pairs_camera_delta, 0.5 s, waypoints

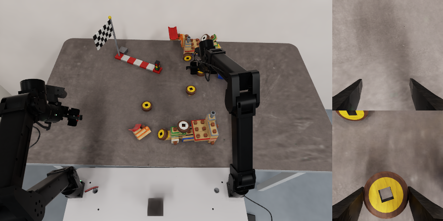R 179 -201 1034, -2 2 100, 100 -2 2, 52. L -361 23 757, 8 12 99, 98 17 -10, 56. Camera 836, 1 -52 -86

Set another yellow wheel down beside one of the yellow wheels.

R: position x=-122 y=+74 z=-68 rotation rx=-1.1 ry=-0.2 rz=+0.3 grip=-41 | L: position x=+0 y=+0 z=+0 grip=+1
